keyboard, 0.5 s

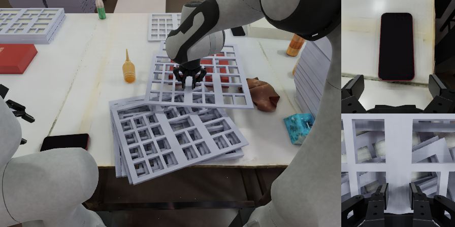R 80 610 699, 1 100 1, 100 -1 -5, 27. L -483 608 454, 49 87 6, 12 0 -99, 85. Camera 714, 1 75 66, 100 -1 0

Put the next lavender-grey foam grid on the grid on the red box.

R> d10 w69 e1 x18
